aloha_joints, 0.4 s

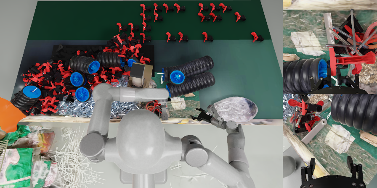R joints -57 55 28 -89 40 -9 60, 244 -386 131, 48 68 -56, 75 -65 -15, 71. L joints -76 -4 100 -83 19 4 -67, 330 -159 153, 13 -20 -97, -5 98 -21, 11. Camera 31 0 1281, 30 2 -95, 1 -100 -1
[-1.318, -0.069, 1.747, -1.454, 0.337, 0.065, -1.174, 0.16, -0.993, 0.961, 0.481, -1.560, 0.707, -0.165, 1.051, 1.00]

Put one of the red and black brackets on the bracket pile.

[-1.482, -0.056, 1.717, -1.526, 0.187, 0.093, -1.206, 0.00, -0.993, 0.961, 0.481, -1.560, 0.707, -0.165, 1.051, 1.00]
